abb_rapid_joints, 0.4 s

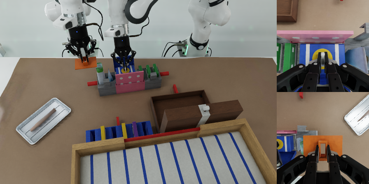R joints 15 -36 5 -149 0 128 12, 396 -255 238, 25 4 -97, 18 -98 1, 20. L joints -45 7 -22 -121 42 128 -100, 354 -75 137, 47 9 -88, 18 -98 0, 8. Camera 1060 -13 860, -60 1 -80, 1 100 0
T_ROB_R: MoveAbsJ [15.5,-35.8,5.5,-148.6,0.0,128.1,11.7], vmax, fine, tool0;
T_ROB_R: g_MoveTo 20.3;
T_ROB_L: MoveAbsJ [-45.1,6.7,-22.3,-120.6,42.1,128.3,-100.5], vmax, fine, tool0;
T_ROB_L: g_MoveTo 8.2;

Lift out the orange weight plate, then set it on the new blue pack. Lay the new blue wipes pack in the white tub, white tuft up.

T_ROB_R: MoveAbsJ [15.5,-35.4,5.5,-148.1,-0.1,128.2,11.8], vmax, fine, tool0;
T_ROB_R: g_MoveTo 0.0;
T_ROB_L: MoveAbsJ [-44.9,6.2,-22.4,-121.0,41.9,128.4,-100.3], vmax, fine, tool0;
T_ROB_L: g_MoveTo 0.1;
